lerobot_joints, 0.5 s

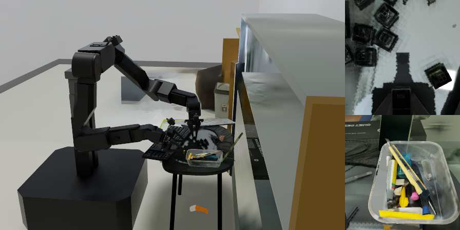R joints 4 4 -1 -104 -4 0 31, 448 -224 88, 94 0 -35, 0 -100 0, 99. L joints 43 -16 -45 58 32 -54 -55, 498 56 14, 9 -44 -89, -98 -17 -1, 15. Camera 562 -1767 802, -10 93 -34, 99 10 0
{"right_j1.pos": 3.7, "right_j2.pos": 3.7, "right_j3.pos": -0.9, "right_j4.pos": -104.1, "right_j5.pos": -4.2, "right_j6.pos": 0.0, "right_j7.pos": 31.0, "right_grip.pos": 99, "left_j1.pos": 43.2, "left_j2.pos": -16.0, "left_j3.pos": -45.5, "left_j4.pos": 58.0, "left_j5.pos": 31.6, "left_j6.pos": -53.5, "left_j7.pos": -54.6, "left_grip.pos": 15}

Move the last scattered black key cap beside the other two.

{"right_j1.pos": 4.0, "right_j2.pos": 3.7, "right_j3.pos": -0.9, "right_j4.pos": -103.9, "right_j5.pos": -4.2, "right_j6.pos": 0.1, "right_j7.pos": 30.6, "right_grip.pos": 99, "left_j1.pos": 42.8, "left_j2.pos": -15.6, "left_j3.pos": -43.4, "left_j4.pos": 65.2, "left_j5.pos": 38.9, "left_j6.pos": -46.0, "left_j7.pos": -66.1, "left_grip.pos": 0}
